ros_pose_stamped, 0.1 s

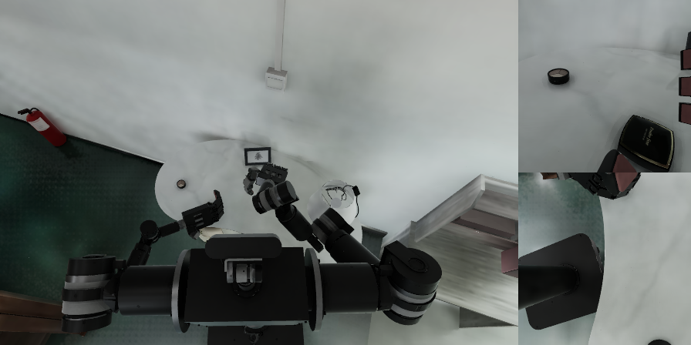R 441 -26 361, 47 68 -56, 11 -68 -72, 117, tips -35 85 168, 68 209 225, 64 237 201, 63 255 168. L 466 271 67, 6 -33 -94, -88 43 -21, 94, tips -28 -96 160, 10 -194 197, 6 -219 172, 4 -235 141. Camera -117 -38 1552, 48 0 -88, -1 -100 -1
right_pose: {position: {x: 0.4406, y: -0.0256, z: 0.3606}, orientation: {x: -0.883, y: 0.048, z: -0.248, w: 0.396}}
right_gripper: {position: 0.1170}
right_thumb: {thumb_x: -0.0352, thumb_y: 0.0849, thumb_z: 0.1677}
right_index: {index_x: 0.0678, index_y: 0.2087, index_z: 0.2254}
right_middle: {middle_x: 0.0636, middle_y: 0.2366, middle_z: 0.2009}
right_ring: {ring_x: 0.0632, ring_y: 0.2554, ring_z: 0.1685}
left_pose: {position: {x: 0.4662, y: 0.2711, z: 0.0673}, orientation: {x: 0.510, y: -0.843, z: 0.159, w: 0.059}}
left_gripper: {position: 0.0938}
left_thumb: {thumb_x: -0.0276, thumb_y: -0.0957, thumb_z: 0.1599}
left_index: {index_x: 0.0100, index_y: -0.1937, index_z: 0.1965}
left_middle: {middle_x: 0.0059, middle_y: -0.2189, middle_z: 0.1722}
left_ring: {ring_x: 0.0042, ring_y: -0.2354, ring_z: 0.1407}

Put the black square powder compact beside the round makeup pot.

right_pose: {position: {x: 0.4407, y: -0.0256, z: 0.3605}, orientation: {x: -0.883, y: 0.048, z: -0.248, w: 0.396}}
right_gripper: {position: 0.1167}
right_index: {index_x: 0.0671, index_y: 0.2085, index_z: 0.2253}
right_middle: {middle_x: 0.0629, middle_y: 0.2364, middle_z: 0.2009}
right_ring: {ring_x: 0.0625, ring_y: 0.2553, ring_z: 0.1684}
left_pose: {position: {x: 0.4775, y: 0.2619, z: 0.0554}, orientation: {x: 0.511, y: -0.843, z: 0.158, w: 0.061}}
left_gripper: {position: 0.0932}
left_thumb: {thumb_x: -0.0272, thumb_y: -0.0960, thumb_z: 0.1596}
left_index: {index_x: 0.0098, index_y: -0.1936, index_z: 0.1964}
left_middle: {middle_x: 0.0059, middle_y: -0.2188, middle_z: 0.1722}
left_ring: {ring_x: 0.0037, ring_y: -0.2351, ring_z: 0.1405}
